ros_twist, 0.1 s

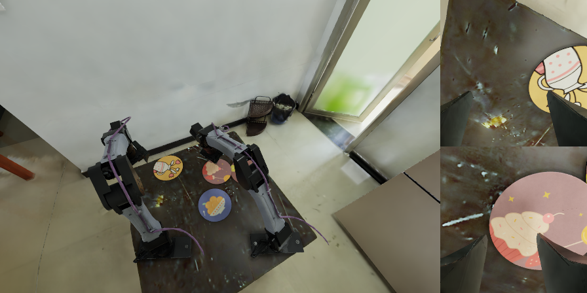R 400 32 58, 33 -23 -92, -63 -78 -3, 57. L 340 394 102, 18 23 -96, 77 -64 -1, 86. Camera -117 13 827, 62 -3 -79, -4 -100 1

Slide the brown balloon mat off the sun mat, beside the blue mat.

right_twist: {linear: {x: 0.053, y: -0.201, z: -0.039}, angular: {x: -0.17, y: 0.01, z: 0.00}}
right_gripper: {position: 0.056}
left_twist: {linear: {x: 0.000, y: 0.000, z: 0.000}, angular: {x: 0.00, y: 0.00, z: 0.00}}
left_gripper: {position: 0.086}
